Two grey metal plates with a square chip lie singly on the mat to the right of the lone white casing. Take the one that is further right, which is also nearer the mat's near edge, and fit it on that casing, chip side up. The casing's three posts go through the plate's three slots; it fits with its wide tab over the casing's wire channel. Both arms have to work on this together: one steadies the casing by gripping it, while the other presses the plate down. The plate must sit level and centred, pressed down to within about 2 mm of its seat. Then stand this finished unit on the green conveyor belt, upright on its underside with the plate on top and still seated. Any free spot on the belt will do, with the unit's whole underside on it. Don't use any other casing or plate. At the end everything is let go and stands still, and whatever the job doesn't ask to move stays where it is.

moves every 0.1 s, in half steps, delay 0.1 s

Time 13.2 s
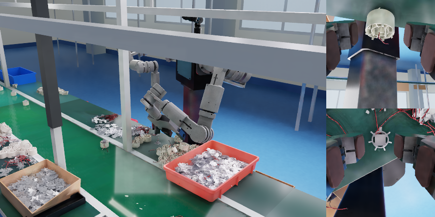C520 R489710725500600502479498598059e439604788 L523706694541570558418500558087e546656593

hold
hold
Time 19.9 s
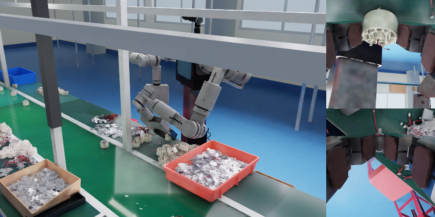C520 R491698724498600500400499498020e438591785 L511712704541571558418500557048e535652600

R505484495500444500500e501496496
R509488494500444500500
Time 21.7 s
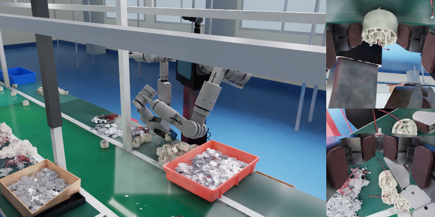C520 R504692714501600499541499409020e446586772 L511712704541571558418500557048e535653601

R523514468500450500500
R521520467500458500500e524522472
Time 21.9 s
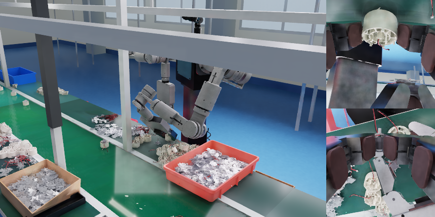C520 R506693710501600499558499418020e448587769 L511712704541571558418500557048e535653601

R519526467500466500500e526528473
R518528473500476498500
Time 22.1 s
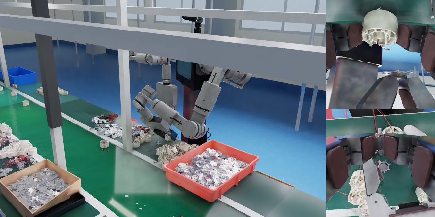C520 R507695707501600499568499427020e451589766 L511712704541571558418500557048e535653601

R512528480500486500500
R506522489500492500500
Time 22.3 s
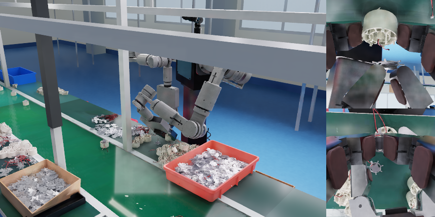C520 R509698704501600499572498431020e452591765 L511712704541571558418500557048e535653601

R505516495
R500510498
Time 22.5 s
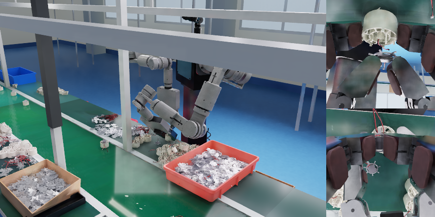C520 R509700704501600499573498432020e453592764 L511712704541571558418500557048e535653601

R500506500
Re505514497
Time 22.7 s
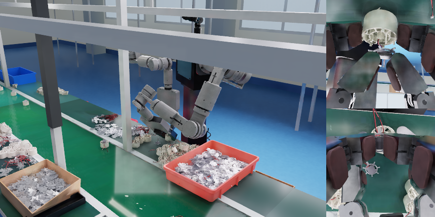C520 R509701704501600499573498432020e453593764 L511712704541571558418500557048e535653601

Re505514497
R504500499
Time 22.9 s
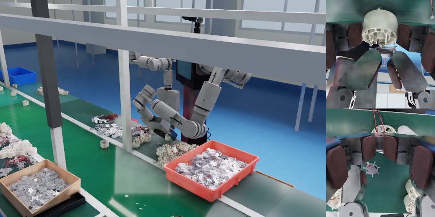C520 R509701703501600499573498432020e453594764 L511712704541571558418500557048e535653601

hold
hold
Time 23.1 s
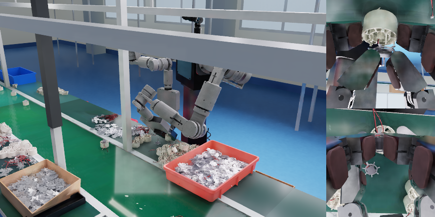C520 R509701703501600499573498432020e453594764 L511712704541571558418500557048e535653601

hold
R502502498
R505504495
R505506495
R505506495
